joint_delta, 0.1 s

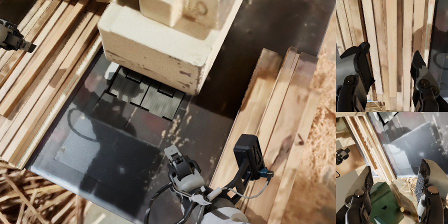R joints 26 -68 -5 -130 140 19 -62, 303 99 221, 48 52 -70, -41 -57 -71, 59. L joints 140 2 -149 -87 -3 -5 -70, 422 546 154, 34 -1 -94, -5 -100 0, 50. Camera 207 72 764, 31 14 -94, 41 -91 0

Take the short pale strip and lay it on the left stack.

done
